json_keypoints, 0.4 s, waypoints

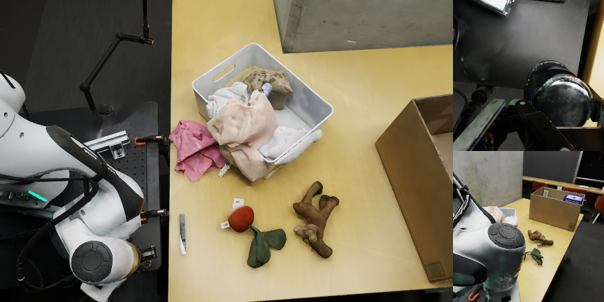R 293 -261 100, -3 18 -98, 99 17 0, 56. Camera 530 -433 1041, 3 45 -89, 100 -7 0
{"arm": {"points": [296.9, -282.1, 218.0, 255.6, -267.4, 100.0, 330.8, -254.5, 99.9]}}

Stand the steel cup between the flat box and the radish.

{"arm": {"points": [428.7, -232.5, 219.2, 406.8, -214.4, 101.2, 442.4, -208.3, 101.1]}}
